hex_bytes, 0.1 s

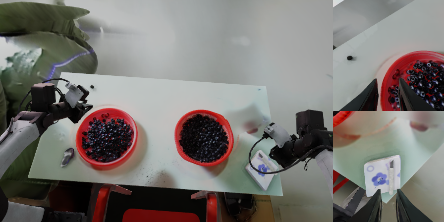R 391 752 192, -9 99 13, 82 0 58, 22. L -307 762 392, 46 68 57, 76 4 -65, 31. Camera 909, 1 90 43, 100 -1 0

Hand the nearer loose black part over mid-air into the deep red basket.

800800800800800800C7B78F7798048178027E9ADE
